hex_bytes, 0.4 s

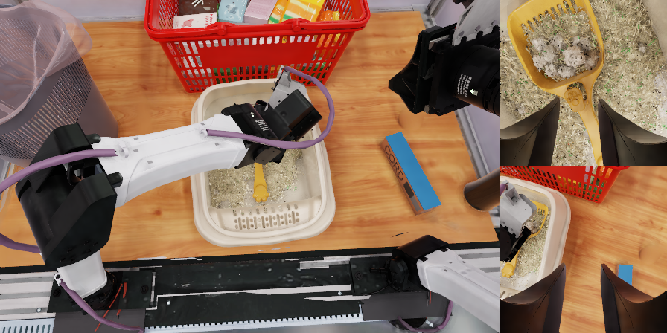R 220 366 287, -31 52 80, 93 0 36, 31. L 25 628 322, 7 78 63, 93 18 -33, 39. Camera 717, 0 92 39, 100 0 0

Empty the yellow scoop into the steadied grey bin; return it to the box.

800800800800800800A0D6EC85C7468DE81A52F840
